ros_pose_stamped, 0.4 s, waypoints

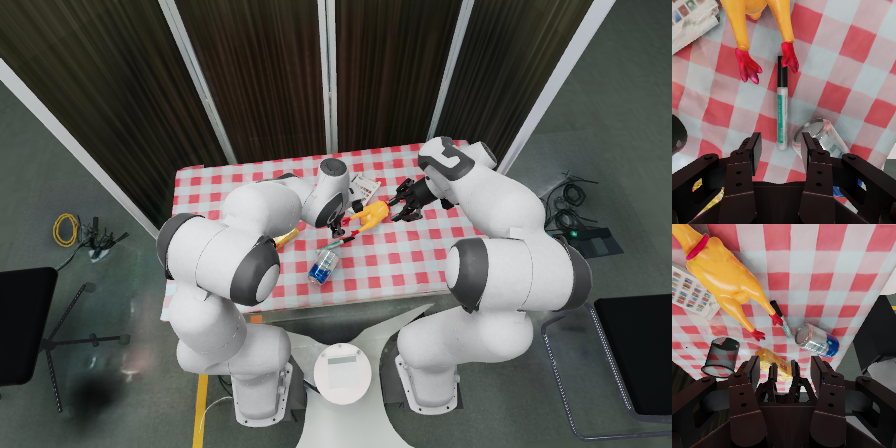R 411 -186 218, -3 66 -76, -100 -4 0, 46. L 404 8 131, -1 4 -100, -94 -35 0, 36. Camera -190 11 1254, 48 -1 -88, -6 -100 -2
right_pose: {position: {x: 0.4107, y: -0.1855, z: 0.2177}, orientation: {x: -0.674, y: 0.651, z: 0.253, w: 0.242}}
right_gripper: {position: 0.0458}
left_pose: {position: {x: 0.4042, y: 0.0082, z: 0.1312}, orientation: {x: -0.822, y: 0.570, z: 0.016, w: 0.011}}
left_gripper: {position: 0.0363}

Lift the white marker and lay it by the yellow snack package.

right_pose: {position: {x: 0.4275, y: -0.1703, z: 0.1960}, orientation: {x: -0.663, y: 0.633, z: 0.288, w: 0.276}}
right_gripper: {position: 0.0460}
left_pose: {position: {x: 0.4085, y: -0.0068, z: 0.0685}, orientation: {x: -0.822, y: 0.570, z: 0.014, w: 0.008}}
left_gripper: {position: 0.0360}
